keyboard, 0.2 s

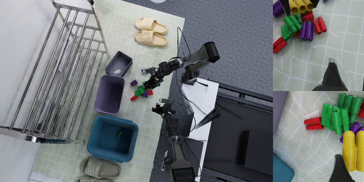R 86 1201 338, -31 91 -28, 85 40 35, 42. L 155 1179 221, -12 79 60, 98 21 -7, 45. Camera 1309, 0 97 26, 100 0 0

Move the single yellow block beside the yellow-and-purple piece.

R> x42
